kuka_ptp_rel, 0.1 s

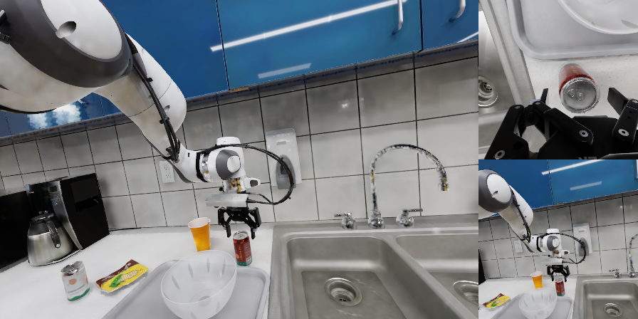R joints -8 32 -5 -100 3 131 -7, 644 -140 94, -2 1 -100, 17 98 1, 88. Camera 46 -308 430, 97 22 -11, 20 -97 -14

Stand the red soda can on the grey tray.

PTP_REL {A1 -0.01, A2 0.27, A3 0.03, A4 -0.04, A5 0.03, A6 0.32, A7 -0.01}
